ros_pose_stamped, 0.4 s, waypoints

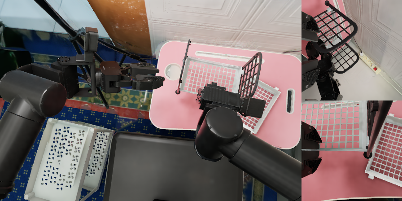R 288 -90 130, 25 -4 -97, -96 14 -25, 2. L 300 79 307, 22 -91 -36, -66 -41 63, 37. Camera 129 35 867, 17 10 -98, 10 -99 -8
right_pose: {position: {x: 0.2878, y: -0.0901, z: 0.1297}, orientation: {x: -0.650, y: 0.749, z: -0.097, w: 0.081}}
right_gripper: {position: 0.0025}
left_pose: {position: {x: 0.3001, y: 0.0794, z: 0.3069}, orientation: {x: 0.789, y: -0.241, z: 0.289, w: 0.485}}
left_gripper: {position: 0.0374}

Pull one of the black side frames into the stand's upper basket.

right_pose: {position: {x: 0.2910, y: -0.0904, z: 0.1341}, orientation: {x: -0.651, y: 0.748, z: -0.098, w: 0.084}}
right_gripper: {position: 0.0000}
left_pose: {position: {x: 0.3002, y: 0.0795, z: 0.3069}, orientation: {x: 0.789, y: -0.241, z: 0.289, w: 0.485}}
left_gripper: {position: 0.0357}
